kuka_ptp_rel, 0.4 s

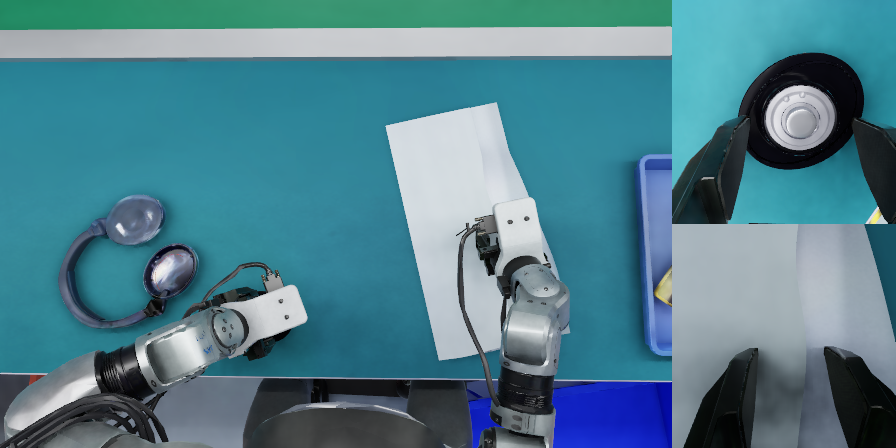R joints -14 -3 -8 -12 -22 56 36, 271 -184 15, 60 13 -79, 22 -98 0, 36. L joints -25 64 -48 -41 -38 71 -6, 132 134 18, 8 -22 -97, -92 -38 1, 58. Camera 171 13 829, 12 3 -99, 4 -100 -2

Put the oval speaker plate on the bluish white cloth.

R: PTP_REL {A1 0.00, A2 0.00, A3 0.00, A4 -0.17, A5 0.00, A6 0.24, A7 0.00}
R: GRIP(0.0)
L: PTP_REL {A1 0.00, A2 0.00, A3 0.06, A4 -0.02, A5 -0.01, A6 0.01, A7 0.11}
L: GRIP(16.9)
